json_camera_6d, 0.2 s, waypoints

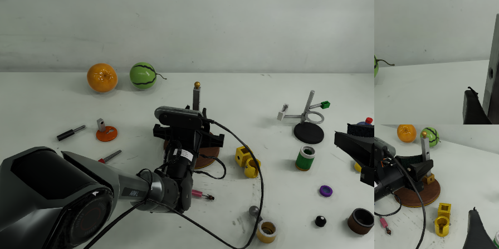R 244 17 474, -54 -30 78, 82 -37 43, 25. L 18 -25 693, 22 -66 72, 98 15 -16, 31. Camera 527, 1 -74 -67
{"right": {"position": [0.244, 0.017, 0.474], "rotation": [-0.159, -0.880, -0.447, 0.823, -0.369, 0.432], "gripper": 0.025}, "left": {"position": [0.018, -0.025, 0.693], "rotation": [0.003, -0.734, -0.679, 0.976, 0.151, -0.160], "gripper": 0.031}}

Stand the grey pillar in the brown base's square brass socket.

{"right": {"position": [0.244, 0.017, 0.474], "rotation": [-0.160, -0.880, -0.448, 0.823, -0.370, 0.431], "gripper": 0.025}, "left": {"position": [0.017, -0.024, 0.696], "rotation": [0.015, -0.742, -0.671, 0.973, 0.164, -0.160], "gripper": 0.031}}
